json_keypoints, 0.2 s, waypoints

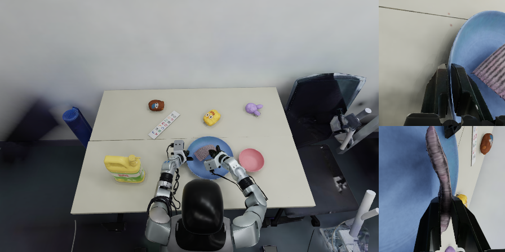R 406 -56 83, 62 48 -62, 51 34 79, 10. L 427 65 30, 68 -36 -64, -13 -92 38, 4. Camera -103 40 1098, 55 2 -84, 5 -100 1
{"right": {"points": [331.4, -113.6, 156.8, 398.7, -61.3, 70.9, 414.2, -50.9, 94.7]}, "left": {"points": [345.4, 107.6, 106.8, 425.7, 53.7, 34.7, 428.7, 76.0, 25.6]}}

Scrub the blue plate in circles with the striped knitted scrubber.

{"right": {"points": [337.1, -124.9, 149.1, 406.9, -70.7, 67.3, 417.1, -63.8, 83.1]}, "left": {"points": [345.4, 107.6, 106.9, 425.9, 55.6, 34.0, 428.5, 74.0, 26.5]}}
